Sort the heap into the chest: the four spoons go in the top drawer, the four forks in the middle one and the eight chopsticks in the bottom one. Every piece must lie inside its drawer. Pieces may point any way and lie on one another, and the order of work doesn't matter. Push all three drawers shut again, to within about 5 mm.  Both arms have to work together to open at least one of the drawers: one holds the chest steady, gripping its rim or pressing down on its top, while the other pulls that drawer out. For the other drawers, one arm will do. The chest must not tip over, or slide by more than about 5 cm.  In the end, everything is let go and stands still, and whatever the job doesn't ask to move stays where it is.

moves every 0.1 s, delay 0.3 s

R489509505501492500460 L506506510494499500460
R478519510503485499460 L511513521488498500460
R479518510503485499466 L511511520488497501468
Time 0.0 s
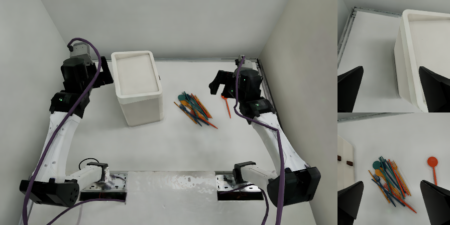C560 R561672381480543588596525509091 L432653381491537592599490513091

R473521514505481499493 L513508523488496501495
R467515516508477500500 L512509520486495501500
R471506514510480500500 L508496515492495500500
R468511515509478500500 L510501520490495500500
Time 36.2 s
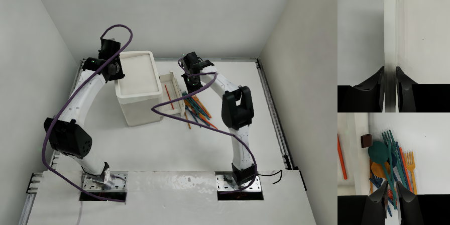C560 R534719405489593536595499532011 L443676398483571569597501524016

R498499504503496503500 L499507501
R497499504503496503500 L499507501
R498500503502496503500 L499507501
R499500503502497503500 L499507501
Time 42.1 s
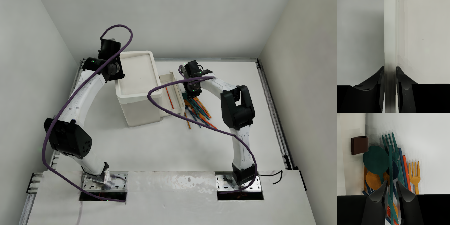C560 R534731405485591538593500537011 L443676398483571569597501524016

R500508500 L499507501
R500508500 L499507501
R500508499 L499507501
R500508499 L499507501
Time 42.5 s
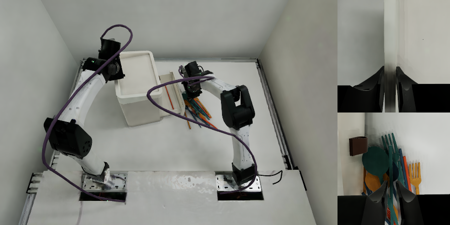C560 R534731405485591538593500537011 L443676398483571569597501524016

R500508499 L499507501
R501508499 L499507501
R501508499 L499507501
R501508499 L499507501
R500508498 L499507501
R500508498 L499507501
R501508499 L499507501
R501508499 L499507501
R500508498 L499507501
R500508499 L499507501
R500508499 L499507501
R501508499 L499507501
R500508498 L499507501
R500508499 L499507501
R500507499 L499507501
R501508499 L499507501
R501508499 L499507501
R501508499 L499507501
R500508499 L499507501
R500508499 L499507501
R500507499 L499507501
R500506499 L499507501
R500505499 L499507501
R500505499 L499507501
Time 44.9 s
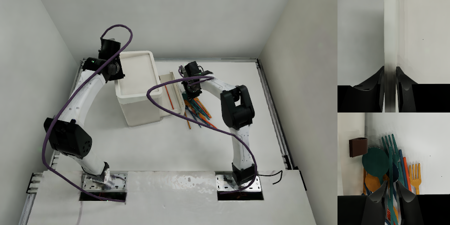C560 R534732405485591539593500537011 L443676398483571569597501524016

R500505499498500500489 L499507501
R500505499498500500489 L499507501
R500505499499500500495 L499507501
R501505499 L499507501
R501505499 L499507501
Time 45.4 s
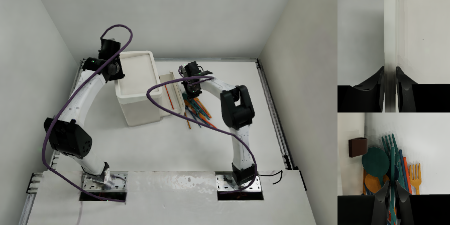C560 R534732405485591538593500537005 L443676398483571569597501524016

R501505499 L499507501
R501490499 L499507501
R501475499 L499507501
R501460500 L499507501
R500446501 L499507501
R500454501 L499507501
R502468497 L499507501
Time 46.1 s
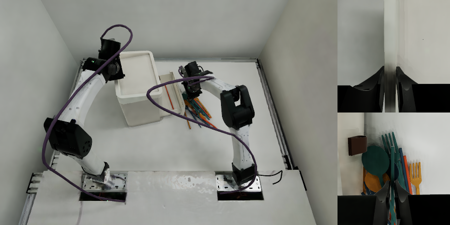C560 R534731405485592537593500537004 L443676398483571569597501524016

R504480493 L499507501
R503482494 L499507501
R501481499 L499507501
R499480502503500501497 L499507501
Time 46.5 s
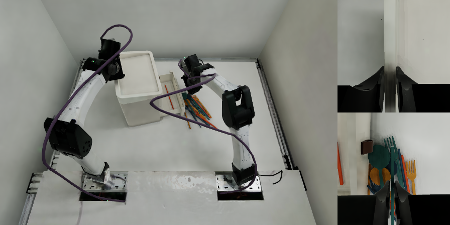C560 R533723406485592537593500537004 L443676398483571569597501524016

R499479504504500501497 L499507501
R498479505504500502497 L499507501
R498480505504500502497 L499507501
R498481504504500502497 L499507501
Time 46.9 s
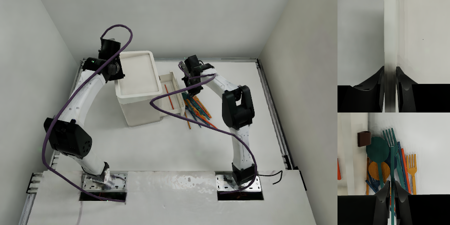C560 R534724404486593534593500537004 L443676398483571569597501524016

R498481504504500502497 L499507501
R498481504504500502497 L499507501
R498481504504500502497 L499507501
R499481504504500502497 L499507501
R498481505504500502497 L499507501
R498482505504500501497 L499507501
R498485504504500501497 L499507501
R499487503503500501497 L499507501
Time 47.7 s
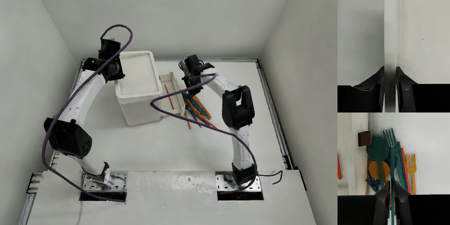C560 R534723404486593534593500537004 L443676398483571569597501524016

R499488502 L499507501
R498488502 L499507501
R499488502 L499507501
R499488502 L499507501
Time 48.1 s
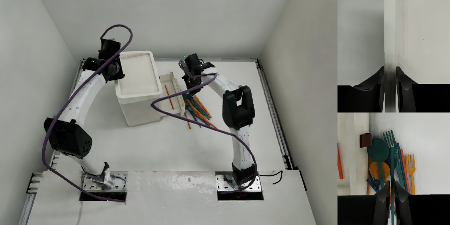C560 R534721405486593535593500537004 L443676398483571569597501524016

R499488502 L499507501
R499488502 L499507501
R499488502 L499507501
R499489502 L499507501
R498491502 L499507501
R499495502 L499507501
L499507501
L499507501
L499507501
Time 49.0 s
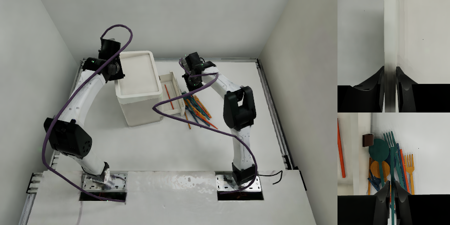C560 R534719405485592537593500537004 L443676398483571569597501524016

R493495513501503507497 L499507501
R487488526501505514497 L499507501
R486489527501506515497 L499507501
R483496530499507518497 L499507501
R480511526495507519497 L499507501
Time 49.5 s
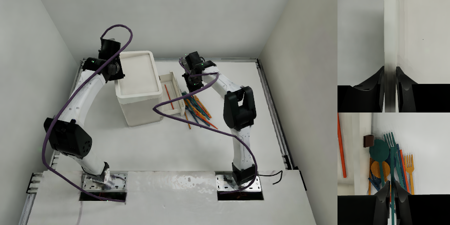C560 R533716407484591539593501536004 L443676398483571569597501524016

R479519521493505516497 L499507501
R471518519494505516497 L499507501
R464513518495505517497 L499507501
R461510517495505517497 L499507501
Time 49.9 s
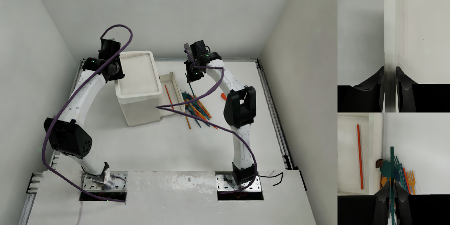C560 R530706417471584546594515530004 L443676398483571569597501524016

R455514511496504513497 L499507501
R448520501495502509497 L499507501
R443525492495501506497 L499507501
R442532490495500504497 L499507501
